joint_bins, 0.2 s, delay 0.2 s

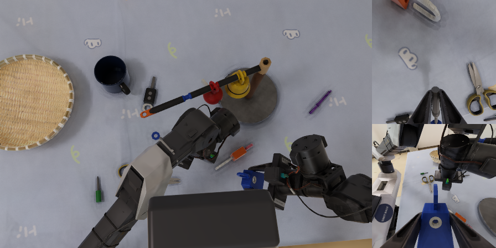R joints 32 79 -35 0 21 -37, 223 -126 168, 15 67 -72, 95 -29 -7, 44. L joints -50 152 -152 85 29 69, 331 31 57, 14 25 -96, -86 51 1, 11. Camera 168 32 1002, 23 -2 -97, -8 -100 0

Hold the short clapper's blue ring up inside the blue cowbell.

128 128 128 128 128 128 0 128 128 129 128 128 128 0
